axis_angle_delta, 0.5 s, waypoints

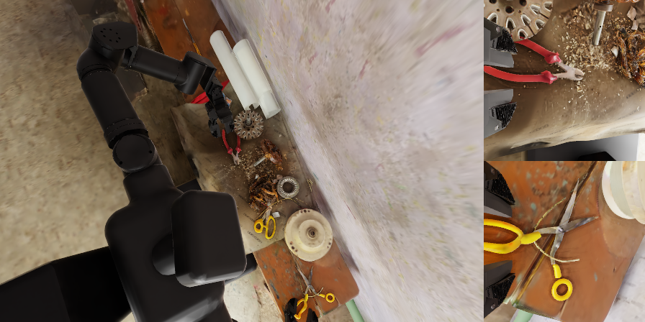R 228 -424 13, 49 26 -83, 53 -85 5, 55. L 233 350 85, -8 -45 -89, -100 1 9, 28. Camera 164 18 1130, 8 17 -98, 90 -43 0

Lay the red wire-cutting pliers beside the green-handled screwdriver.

right position: -0.3 2.9 5.2; rotation: -0.47 0.77 -0.43 0.2; gripper: 5.6
left position: -0.7 -2.3 -5.6; rotation: -0.92 0.04 0.39 0.2; gripper: 2.8
